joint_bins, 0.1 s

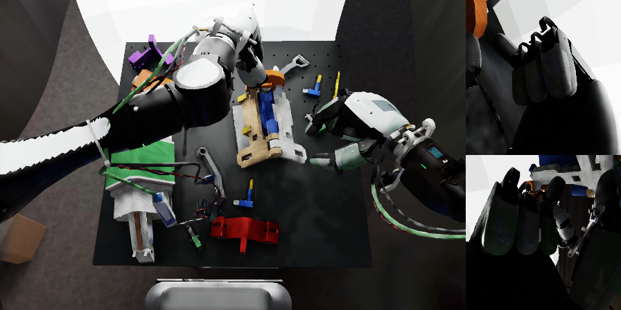R joints -47 -51 57 12 37 -29, 422 -121 92, -8 95 -31, -100 -9 0, 37, tips 40 102 69, 43 43 78, 23 76 1, 39 72 -12, 53 71 -25. L joints 5 -86 71 72 53 -39, 537 -24 155, 10 -76 -64, 99 11 2, 17, tips 34 -94 74, 36 -55 81, 15 -76 10, 30 -76 -4, 44 -76 -15. Camera 144 0 700, 39 3 -92, 2 -100 -3

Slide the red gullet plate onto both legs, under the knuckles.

129 129 128 127 127 129 117 128 128 128 128 128 128 128 128 128 128 128 128 128 128 128 128 128 127 128 128 128 60 128 128 128 128 128 128 128 128 128 128 128 128 128 128 128
